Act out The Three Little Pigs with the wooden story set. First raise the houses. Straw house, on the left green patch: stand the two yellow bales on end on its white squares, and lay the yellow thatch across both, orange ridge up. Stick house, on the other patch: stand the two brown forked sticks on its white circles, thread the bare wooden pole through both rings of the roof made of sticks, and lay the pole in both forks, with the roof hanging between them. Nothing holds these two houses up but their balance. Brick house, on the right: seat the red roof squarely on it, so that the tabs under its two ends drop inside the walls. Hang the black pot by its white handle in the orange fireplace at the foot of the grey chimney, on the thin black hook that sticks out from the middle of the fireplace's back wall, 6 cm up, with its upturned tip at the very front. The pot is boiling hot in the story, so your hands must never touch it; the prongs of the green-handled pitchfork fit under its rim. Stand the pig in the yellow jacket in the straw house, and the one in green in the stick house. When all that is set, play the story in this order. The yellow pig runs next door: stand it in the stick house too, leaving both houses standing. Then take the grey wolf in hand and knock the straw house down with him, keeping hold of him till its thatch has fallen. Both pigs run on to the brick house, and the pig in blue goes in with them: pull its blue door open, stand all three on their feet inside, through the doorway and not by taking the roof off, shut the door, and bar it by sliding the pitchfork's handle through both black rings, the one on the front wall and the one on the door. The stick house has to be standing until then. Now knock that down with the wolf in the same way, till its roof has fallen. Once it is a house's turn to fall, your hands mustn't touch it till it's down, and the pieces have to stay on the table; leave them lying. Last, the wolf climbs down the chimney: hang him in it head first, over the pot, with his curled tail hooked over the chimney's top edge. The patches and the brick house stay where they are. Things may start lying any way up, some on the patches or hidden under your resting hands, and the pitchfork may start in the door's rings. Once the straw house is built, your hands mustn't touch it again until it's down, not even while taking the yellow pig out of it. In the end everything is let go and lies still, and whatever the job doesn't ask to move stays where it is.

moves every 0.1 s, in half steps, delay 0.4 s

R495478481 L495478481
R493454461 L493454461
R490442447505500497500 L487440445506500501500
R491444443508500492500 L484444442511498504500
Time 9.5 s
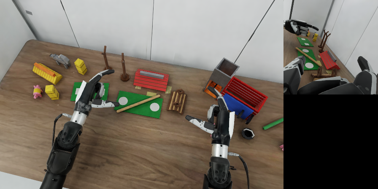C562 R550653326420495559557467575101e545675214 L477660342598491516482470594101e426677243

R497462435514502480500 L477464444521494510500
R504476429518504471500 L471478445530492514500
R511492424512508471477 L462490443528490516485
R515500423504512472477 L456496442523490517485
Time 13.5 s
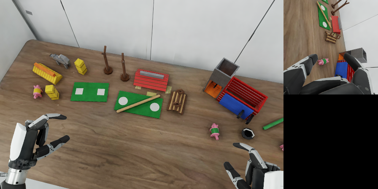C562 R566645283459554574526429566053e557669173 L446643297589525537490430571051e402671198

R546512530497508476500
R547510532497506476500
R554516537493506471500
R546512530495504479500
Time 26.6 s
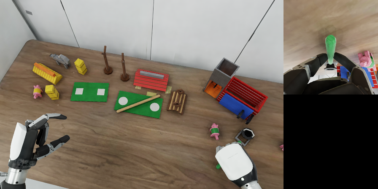C562 R577687292546579542436496577010e596647187 L446643298589526537490431571051e406672198

R500502500505500495495
R500504498504500493495
R499506496504500493495
R497506495505500495495
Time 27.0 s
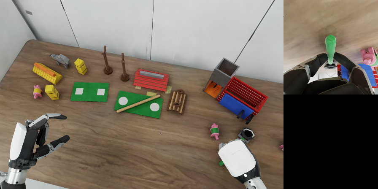C562 R580686295548576544436496577010e596646189 L446643298589526537490431571051e406672198

R497500495
R499498496501502498495
R501488496
R501482498
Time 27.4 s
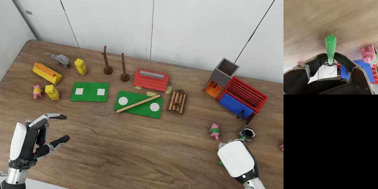C562 R580686295551572547435496576010e596647189 L446643298589526537490431571051e406672198

R501478498
R506476499
R506472499
R506470499
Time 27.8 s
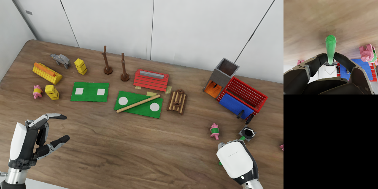C562 R578684295551572547435496576010e596647188 L446643298589526537490431571051e406672198

R504482499
R504494499
hold
hold
